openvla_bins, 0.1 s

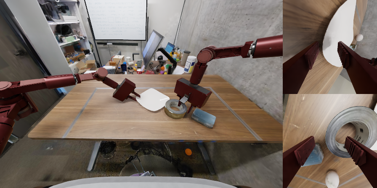R 255 80 572, 0 78 63, -57 -51 64, 59. L -33 28 729, 77 45 46, 64 -63 -44, 36. Base. Camera 513, -1 -77 -63

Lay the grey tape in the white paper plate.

129 137 135 128 128 128 165 128 128 128 128 128 128 99 128 128 128
